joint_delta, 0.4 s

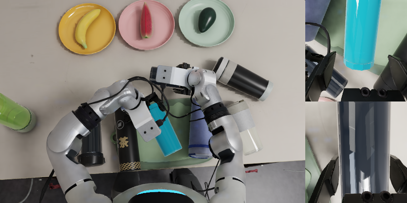R joints -58 -19 36 47 -15 19 58, 407 -63 28, 33 38 -86, 94 -16 30, 62. L joints -69 44 -63 10 -5 -21 -79, 267 20 95, -12 -37 -92, -40 87 -30, 79. Camera 76 16 939, 27 0 -96, -1 -100 0

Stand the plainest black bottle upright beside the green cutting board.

R496438490346504607578460 L500500500500500500500499
